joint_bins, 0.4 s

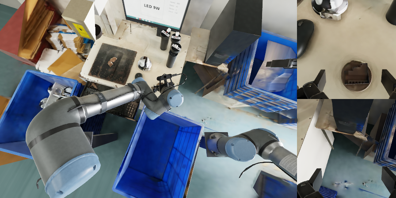R joints -73 -53 -113 -77 82 15, 366 -543 421, 48 -1 -88, -2 -100 1, 87. L joints -145 -123 -96 -37 123 -66, 403 -81 88, 55 14 -82, 25 -97 0, 85. Camera 102 0 868, 24 0 -97, 0 -100 0

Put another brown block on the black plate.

128 128 128 128 128 128 254 126 127 131 124 128 124 246
